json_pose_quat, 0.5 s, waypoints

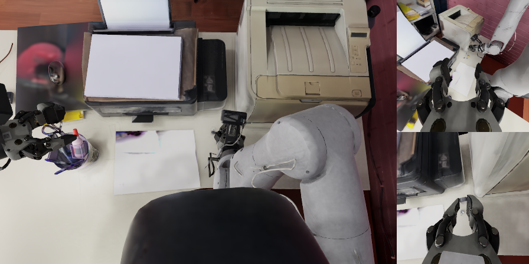R 410 -102 137, 80 -5 -60, -14 -98 -11, 16. L 344 272 457, 38 -85 -36, -88 -46 16, 55. Camera 188 5 1017, 23 -1 -97, -4 -100 0
{"right": {"position": [0.410, -0.102, 0.137], "rotation": [0.017, -0.889, 0.086, -0.450], "gripper": 0.016}, "left": {"position": [0.344, 0.272, 0.457], "rotation": [0.349, 0.728, -0.388, 0.445], "gripper": 0.055}}

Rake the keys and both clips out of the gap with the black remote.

{"right": {"position": [0.402, -0.071, 0.134], "rotation": [0.077, -0.924, -0.125, -0.353], "gripper": 0.000}, "left": {"position": [0.343, 0.272, 0.457], "rotation": [0.350, 0.727, -0.388, 0.445], "gripper": 0.056}}
